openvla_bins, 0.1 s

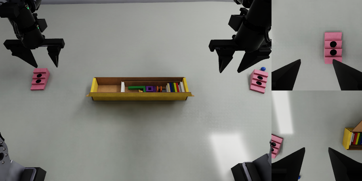R 265 -60 488, 1 62 79, -100 1 0, 49. L -297 -87 579, 0 63 78, -100 3 -3, 66. Camera 471, 0 -62 -78

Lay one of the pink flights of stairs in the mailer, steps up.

128 128 128 128 128 128 144 121 128 131 128 128 128 193
